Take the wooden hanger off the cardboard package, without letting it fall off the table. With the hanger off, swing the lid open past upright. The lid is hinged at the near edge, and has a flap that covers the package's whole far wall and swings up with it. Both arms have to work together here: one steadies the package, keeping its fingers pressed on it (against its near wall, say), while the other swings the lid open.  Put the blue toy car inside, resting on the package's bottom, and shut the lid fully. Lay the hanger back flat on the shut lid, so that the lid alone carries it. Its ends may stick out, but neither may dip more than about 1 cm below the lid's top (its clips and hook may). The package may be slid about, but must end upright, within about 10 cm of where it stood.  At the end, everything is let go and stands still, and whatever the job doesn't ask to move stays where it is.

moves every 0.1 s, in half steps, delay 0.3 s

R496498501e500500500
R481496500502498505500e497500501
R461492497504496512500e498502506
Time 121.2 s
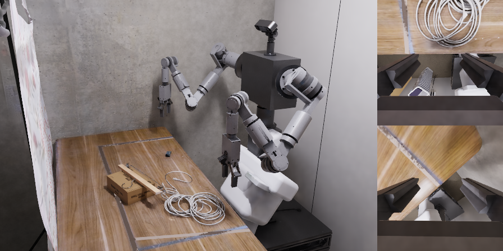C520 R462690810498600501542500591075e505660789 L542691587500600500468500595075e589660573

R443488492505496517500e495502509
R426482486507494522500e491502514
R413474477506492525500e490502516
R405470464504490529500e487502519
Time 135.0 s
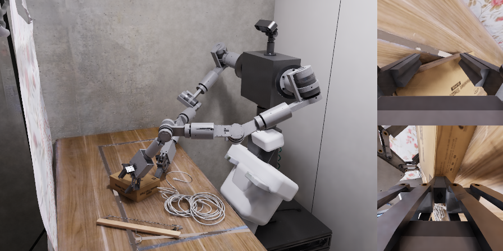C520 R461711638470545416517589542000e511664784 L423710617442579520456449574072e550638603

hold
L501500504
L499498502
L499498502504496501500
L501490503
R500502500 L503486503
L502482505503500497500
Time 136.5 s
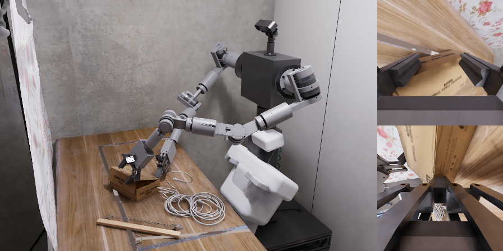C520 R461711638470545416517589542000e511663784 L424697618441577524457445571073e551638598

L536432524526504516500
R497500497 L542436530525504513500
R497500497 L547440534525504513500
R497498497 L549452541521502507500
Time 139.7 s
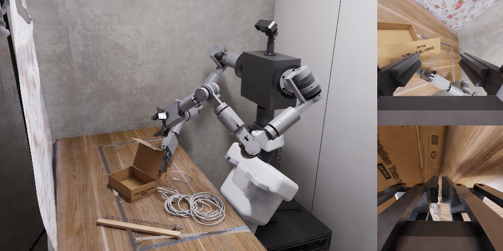C520 R460710664467552421530585543006e516675803 L458652654438561549488431571071e563648587

R483492626513530469509 L522494529452530515500
R504490625515534463514 L521492531454530515494
R523492625518540455510 L523494531452530515494
R537492622521542452514 L523492531452530515494
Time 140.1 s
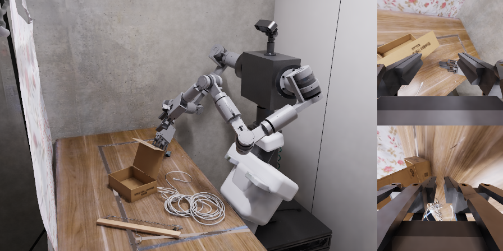C520 R454708690466565432555572542017e515677812 L463651660441570539515462591067e556639588

R547490617522544450510 L523492531452532517500
R551488614520546450515 L523494530452530517500e473470533
R551488614520544450510 L523494531454530515500e474470537
R545490601518538455513 L522492533454532515494
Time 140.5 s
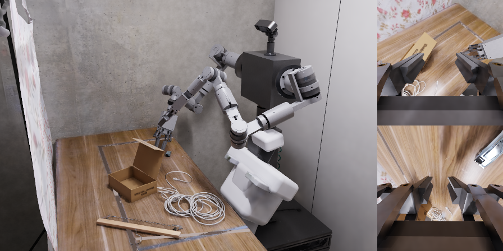C520 R459707718474585453587542528032e513676811 L468650666440575526539500592061e550629592

R539490588516534461508 L521492531452530515494
R519494547507520479506 L521492531452530515493
R503498510 L521492531454530515500
L513496517475516510500
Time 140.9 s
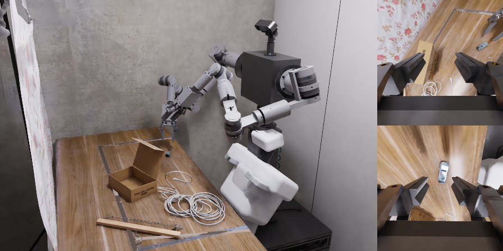C520 R470704741495596471600506500047e509672807 L473649673435575513557536574056e545622599

L502498505495504502500e499504510
hold
hold
hold
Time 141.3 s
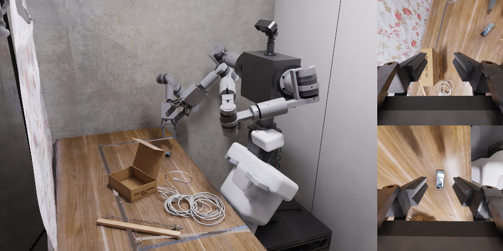C520 R471703745498596474600501495050e508671806 L477648678430572506564558551052e541617606

hold
R500522494
R500544487
R501554485503502499496
R499558485
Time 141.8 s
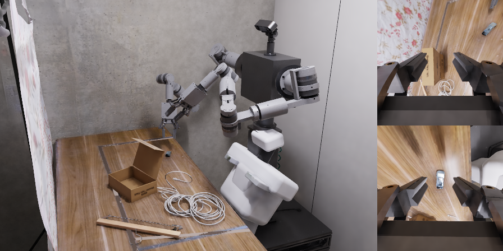C520 R471704744498596473600501494050e509672807 L477648678430572505563558551052e541617606

R498548487
R499538491
R501534492
R501534492
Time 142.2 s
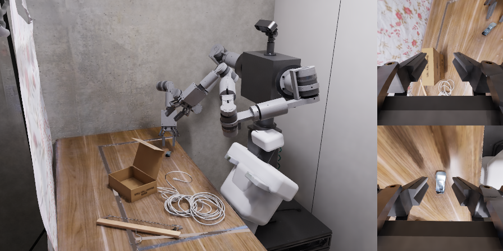C520 R470715741498597474600500493047e513674808 L477648678430572505563558551052e541617606

R499520496500500500467
R501506498500500500467
R500500500500500500479
R500500500500500500489
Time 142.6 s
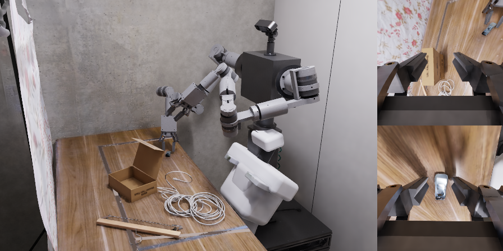C520 R470722739498597474600500493041e515676808 L477648678430572505563558551052e541617606

R500500500500500500489
R502500501500500500489
R500468500
R500438500
R494410476497492508490
R490396456493482514490
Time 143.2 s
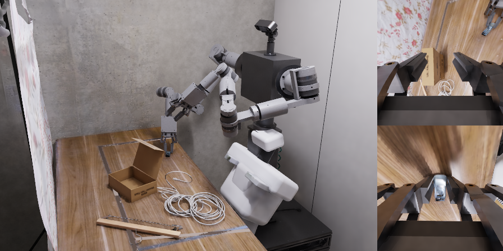C520 R471721739498597474600500493025e515675808 L477648678430572505563558551052e541617606

R484400431490472522490
R482414413489466526490
R481416406486466527490 Le502512507
R482416409486466527490 Le501514509
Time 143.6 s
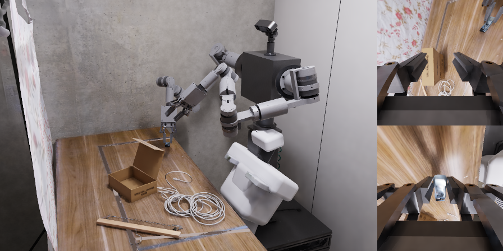C520 R469703733494596471600507502025e508669801 L477648678430572505563558551052e541617606

R482414409486464527490
R480416408488464528490
R482416407488464528490 L487514502
R482414407486464527490 L471528503
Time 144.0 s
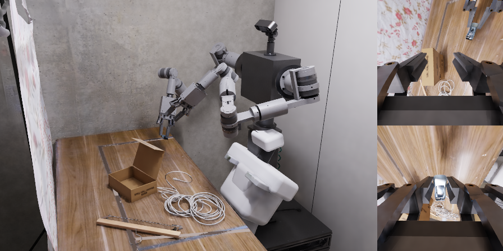C520 R465684713484590459592529527025e502661793 L477648678430572506564558551052e541619606

R482420413487468525490 L465534502
R484426420487470523490e496466464 L465536502
R492460457493484513490e507484475 L468536501
R501490490 L468534501
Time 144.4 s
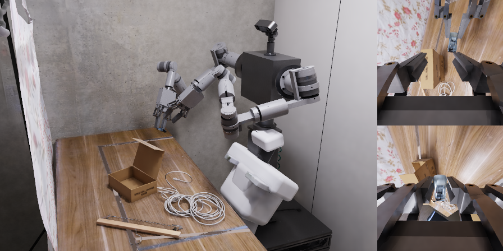C520 R461666693479581445573550547025e497652786 L473651679430572506564557552052e542620606

L480520501500498500462
L496506501500498500462e504514508
L500502500500500500474
Re508502494 L500502500500500500487
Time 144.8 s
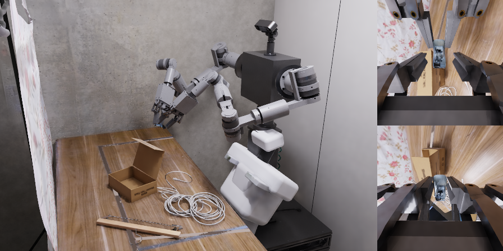C520 R460659685479577440563558552025e497648782 L466658679430572506563557552046e543623606

Re508502494 L500500500500500500487
L500500500500500500487
hold
hold
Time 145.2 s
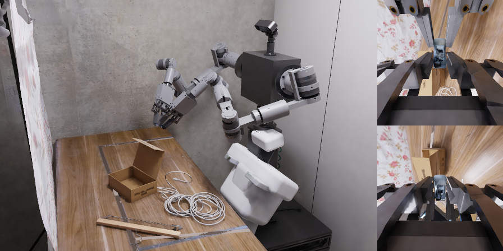C520 R460659685479577440563558552025e497649781 L465659679430571505563558552027e543625607

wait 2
R498500499500500500521
R500500500500500500521
R500500500500500500517
hold
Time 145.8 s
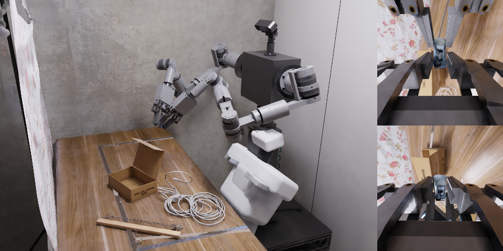C520 R460659685479577440563558552027e497649781 L465659679430571505563558552027e543625607

hold
hold
hold
R480502520
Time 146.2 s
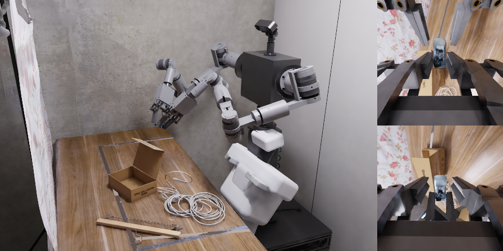C520 R459659685479577440564558551045e497649782 L465659679430571505563558552027e543625607

R461504543
R464536542499496508490 L473492480505500498490
R475570529500494517490 L448486462510498495490
R494590504500494519479 L425478441517496493490
R511596481499492521487 L412474432520498490490
R506578466501492522482 L414482420523496489490
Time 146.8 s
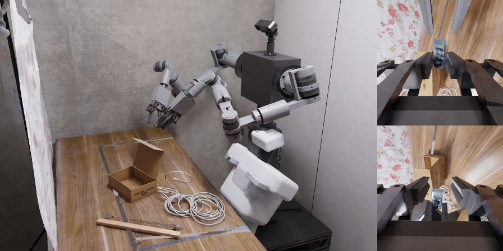C520 R453664692476576439560560552038e497653788 L462658677431572507564555553027e544624605

R492558457501492520491 L421488412526494488490
R477532451500492517491 L428500404528494487490
R467516450499494515500 L436506401530494487490
R467508450498496512491e505490474 L441514398530494487490
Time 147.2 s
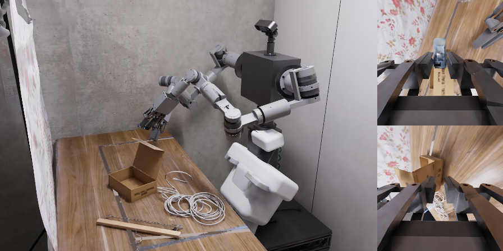C520 R453681687468571437546569555013e504665796 L444654661437576517567542562027e545620596

R468506453498496512494e504488472 L442518401531494485490
R484504473500498506500 L456548414526494486490
R496500494 L470574430522494491490
L493600461513496494490
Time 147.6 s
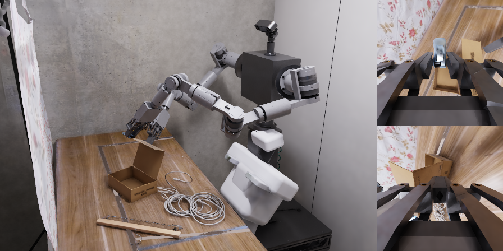C520 R446685676463567435535574557000e505664793 L429657638444577531568521571027e546617590

L510614484506498496490
L520622497
L524622498
L523616502
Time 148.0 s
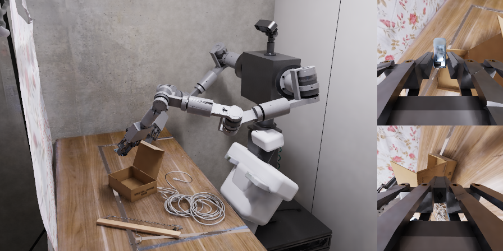C520 R445685674462566435534575557000e505663791 L424674625447575539566508575027e546618592

L520608509
L514592520
L511578529
Re511502493 L507560528
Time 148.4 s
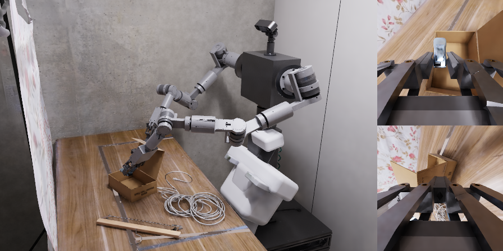C520 R445685674462566435534575557000e505663791 L429699626448575540566507574027e550631593

Re511502493 L503546520
L503540510
L504536506
L502520505500500500514
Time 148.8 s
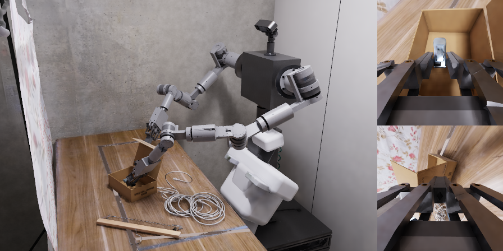C520 R445685674462566435533575557000e506663790 L431715631448576540567507574027e551637598

L501506503500500500511
L500500500500500500509
hold
hold
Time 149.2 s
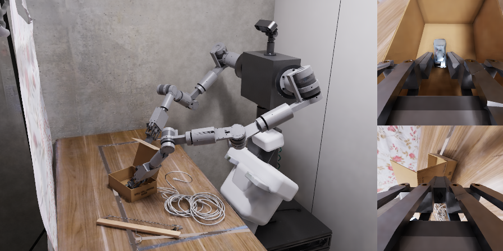C520 R445685674462566435534575557000e506663790 L431721631448576540566507574032e551639601

hold
R490494488 L503470491
R476486479 L507440479
R478486479 L511424468
R483490483 L515416463
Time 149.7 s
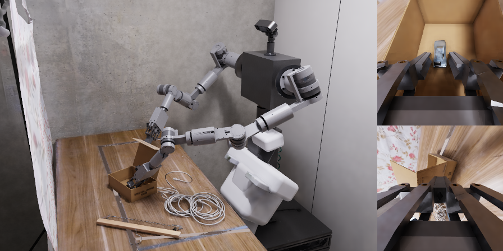C520 R444685674462567436534575557000e506663790 L432719632448576540567506574036e551639600

R470494472497500501500 L529428442
R455496459495502502500 L541442426
R455504459495504502500 L556464408
R457512459495502502500 L564478400
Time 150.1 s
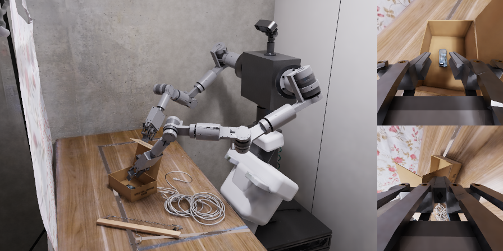C520 R439683669462566436534575557000e504659786 L434703626448575541567506574036e556637588

R458520462494502504500 L564492393499492497500
R462526465494502504500 L559500389499488496500
R470536470495502502500 L553512387497482490500
R473540475495504502500e508486477 L547518385497474486500
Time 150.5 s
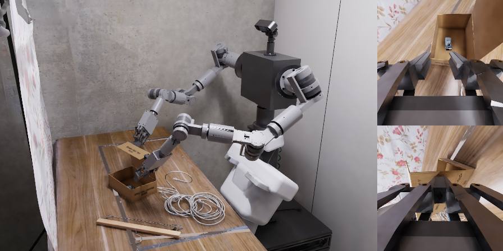C520 R429685661459563434533578554000e502653781 L446695606448576539566506575036e567637572

R483538483 L545524386497474486505
R493534489495502502500 L542528388497472486505e528502480
R498530495495502502500 L541526385497470486506e523500483
R500530500497502501500 L543528386495472485500
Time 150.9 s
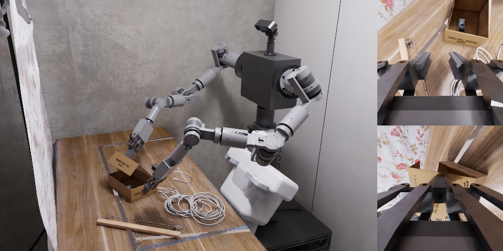C520 R423693655457560432532580550000e502650777 L457698582448580531554503584037e577636562

R501524503497502503500 L536524398496474488505
R503522503 L532520411498476489500
R503518503497502501500 L517510451498488493500
R503514503 L502500488
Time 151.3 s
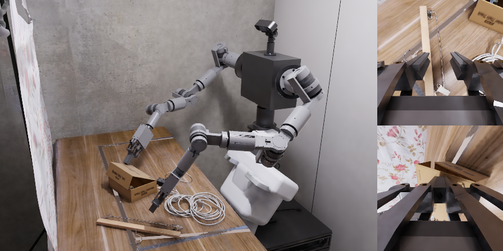C520 R422699654455557431532582547000e504652777 L466703558452586517535501594042e581635558

R505514504497502501500
R505512504
R504512501
R500510500
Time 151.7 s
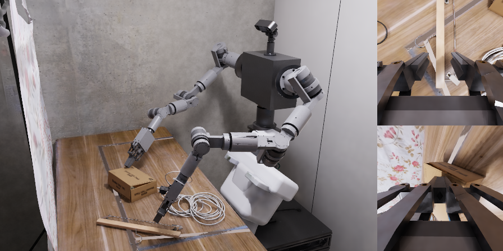C520 R422704655453555431532583545000e506654779 L469705548454588512526501596044e582633556

hold
hold
hold
hold
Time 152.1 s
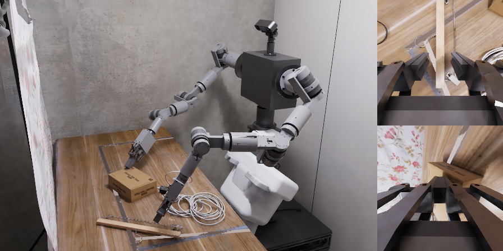C520 R423705655452554431531584544000e507656779 L469705548454588512526501596044e582633557

R504474506 L488526504
R508448513 L474554508
R502440537499500502514 L471556511
R492438559499500502509 L473550511
R479464571500500500521 L476544508
R469486574500500500513 L480538508
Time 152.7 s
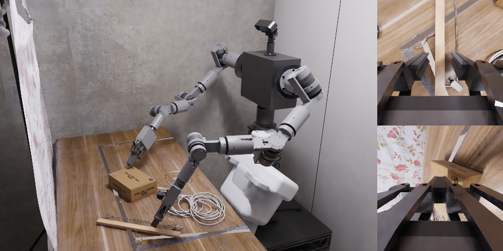C520 R425699657453555431531584545000e507658782 L466713549454588512527500596044e578635560

R467492573500500500522 L488520504500502500469
R467492573501500498515 L495506502500502500469
R467490573501502498523 L497500501500500500479
R467490573500502500516 L500500500500500500487
